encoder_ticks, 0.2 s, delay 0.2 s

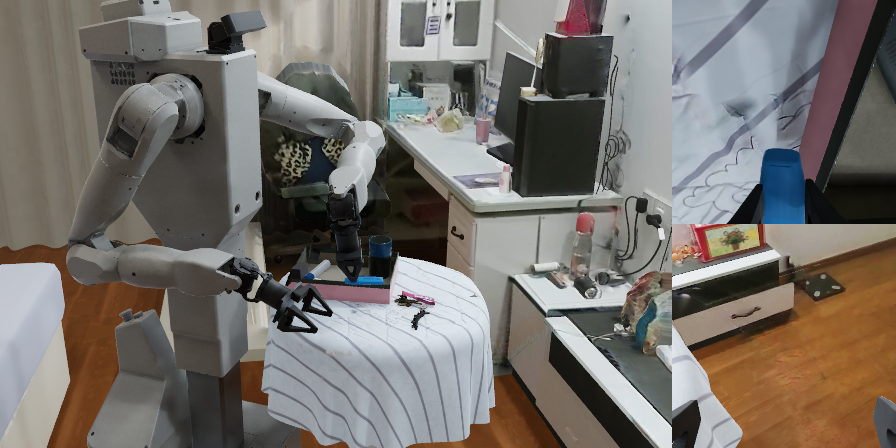R joints 32 -3 -3 126 -5 -25 0, 439 -254 118, 93 -2 -36, -2 -100 0, 89. L joints 62 36 -93 -113 -37 9 91, 414 49 95, 8 20 -98, -33 93 16, 21. Camera 964 -1594 876, -32 88 -34, 94 34 0
2409,2013,2011,3477,1995,1761,2044,89,2748,2459,985,766,1632,2151,3088,21

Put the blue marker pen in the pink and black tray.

2409,2013,2011,3477,1995,1761,2044,89,2721,2655,986,587,1614,2180,3022,0
